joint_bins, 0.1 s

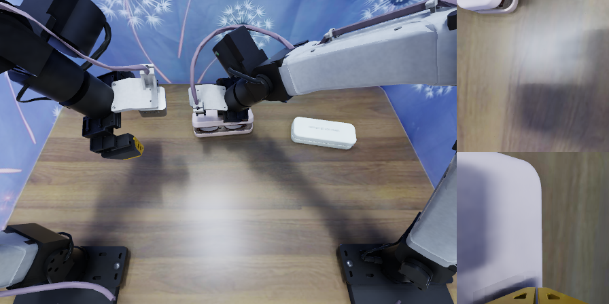R joints 43 114 74 -14 -1 -58, 358 27 61, 41 41 -82, 87 9 48, 0. L joints -21 73 59 -58 10 60, 240 185 155, 22 -27 -94, -97 -14 -19, 93. Camera -14 12 498, 48 -1 -87, -1 -100 0

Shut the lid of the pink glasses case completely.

129 127 124 132 129 129 0 128 128 128 128 128 128 254
